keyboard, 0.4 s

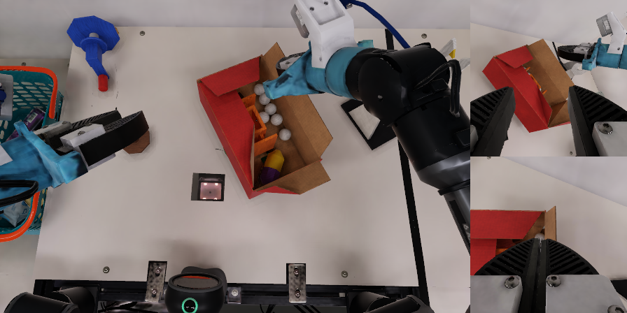R 86 475 293, -30 77 56, 90 3 44, 0. L -138 370 149, 68 43 60, 69 -64 -33, 50. Camera 700, -1 96 27, 100 1 0

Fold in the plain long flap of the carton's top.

R> d41 f12 w7 L> x1
